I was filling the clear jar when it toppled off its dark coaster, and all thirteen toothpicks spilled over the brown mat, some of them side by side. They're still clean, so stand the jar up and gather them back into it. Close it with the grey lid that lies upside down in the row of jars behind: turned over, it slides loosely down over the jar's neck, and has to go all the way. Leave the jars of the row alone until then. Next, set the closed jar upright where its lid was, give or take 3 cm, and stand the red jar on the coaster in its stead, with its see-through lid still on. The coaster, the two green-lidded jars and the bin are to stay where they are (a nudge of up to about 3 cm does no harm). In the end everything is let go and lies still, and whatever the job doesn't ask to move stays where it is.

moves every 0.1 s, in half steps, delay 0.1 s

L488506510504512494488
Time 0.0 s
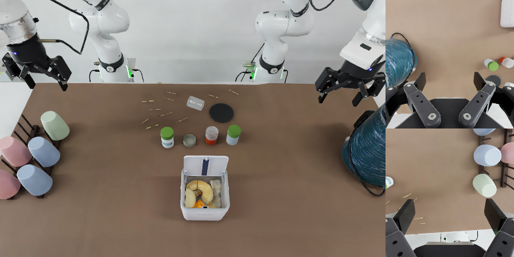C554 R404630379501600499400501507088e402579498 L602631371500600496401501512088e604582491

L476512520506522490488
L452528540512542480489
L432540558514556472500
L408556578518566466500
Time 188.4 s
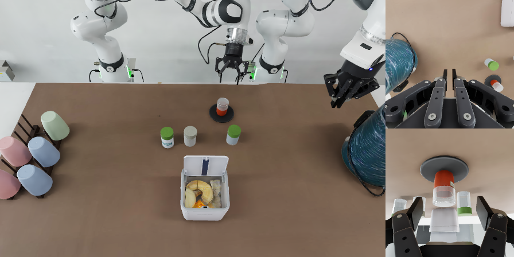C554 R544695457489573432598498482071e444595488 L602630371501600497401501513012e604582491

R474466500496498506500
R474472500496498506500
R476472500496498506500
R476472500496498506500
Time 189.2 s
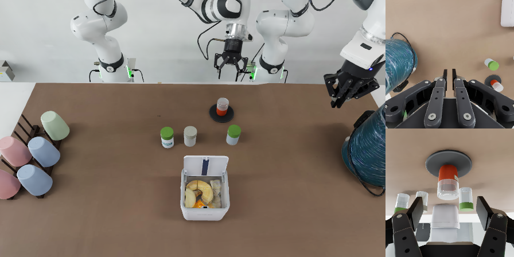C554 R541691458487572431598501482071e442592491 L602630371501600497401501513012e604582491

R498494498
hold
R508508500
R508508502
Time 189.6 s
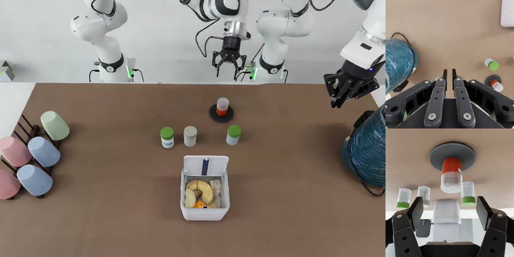C554 R540689457487570430598501482071e440591493 L602630371501600497401501513012e604582491

R508508502
R508506502
R506506502
R504506502
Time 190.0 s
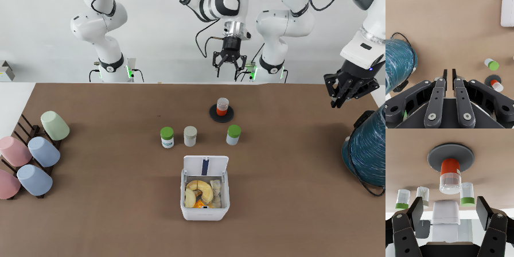C554 R540689458488571430599500483071e441591493 L602630371501600497401501513012e604582491

R504506500
R504506500
R504506500
R504506500
R504504500
R504502500
R504500500
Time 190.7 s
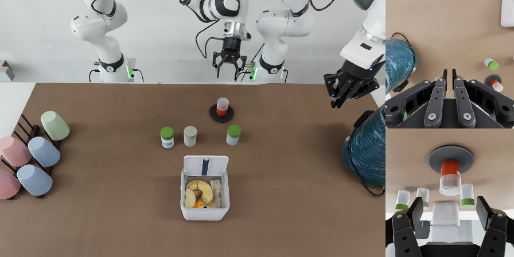C554 R540690458488571431599501483071e441591492 L602630371501600497401501513012e604582491

R504498500
R504498500
R504498500
hold
hold
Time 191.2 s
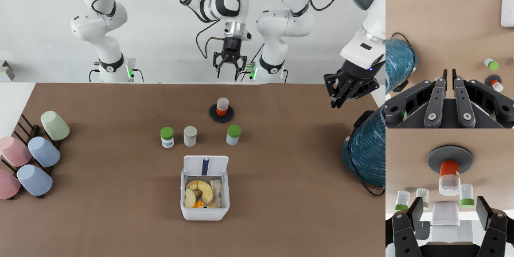C554 R541690458488571431598500483071e441591492 L602630371501600497401501513012e604582491

done
